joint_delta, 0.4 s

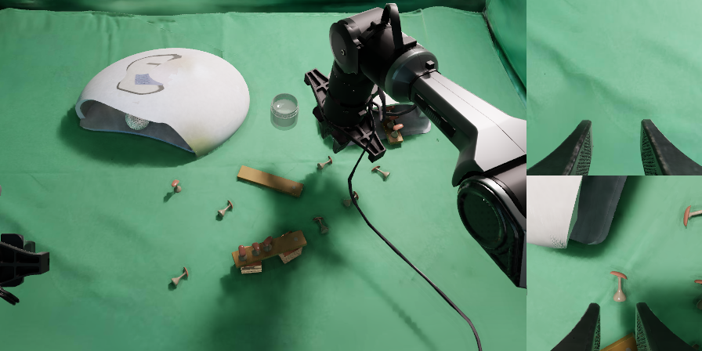R joints 22 124 -102 -1 68 78, 416 -126 75, 7 3 -100, -84 -53 -7, 21. L joints -16 52 -36 13 51 -18, 208 282 153, 50 -1 -86, -2 -100 0, 30. Camera -1 -13 681, 50 0 -86, -1 -100 0

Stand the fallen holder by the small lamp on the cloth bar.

R497516512498478488499 L500500500500500500499
